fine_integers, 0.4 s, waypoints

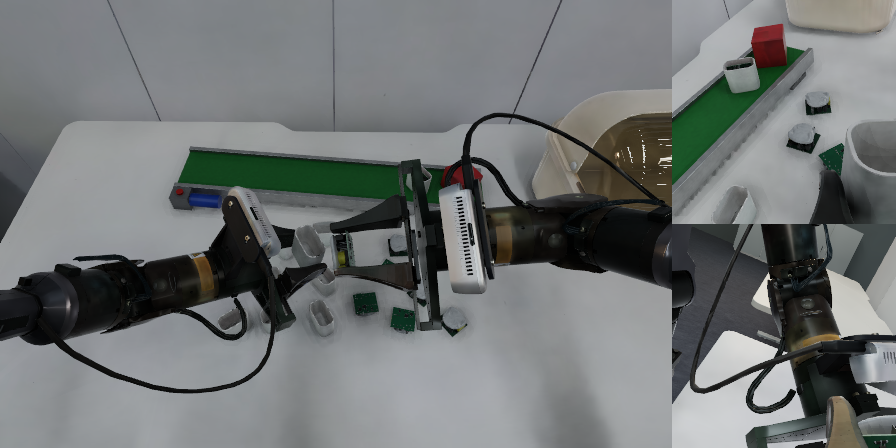R 213 22 316, -4 99 -10, 92 7 39, 37. L 281 69 197, 47 -79 -40, -88 -47 -11, 46. Camera -13 33 677, 58 0 -82, -1 -100 0
21319,2185,31564,-10177,-16025,-14089,3715,28120,6938,19680,19211,-12482,13454,4586

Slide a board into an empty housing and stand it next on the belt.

20881,3216,29940,-10143,-16032,-14032,0,24398,4234,20468,15974,-14353,13168,57
